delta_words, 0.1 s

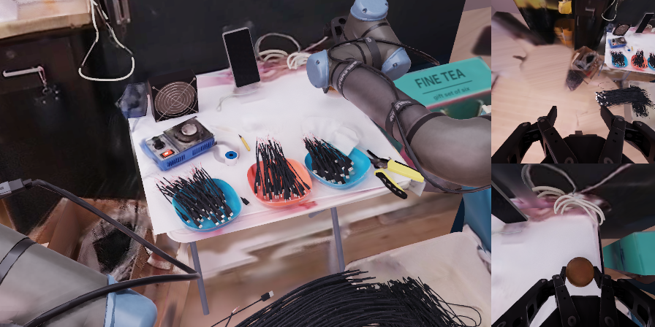R 238 938 1309, -11 93 35, 95 0 30, 58. L -270 580 376, -21 89 41, 88 -2 48, 87. Camera 998, 0 68 73, 100 0 0

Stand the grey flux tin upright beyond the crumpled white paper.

R right 3 down 5 away 4 close 40
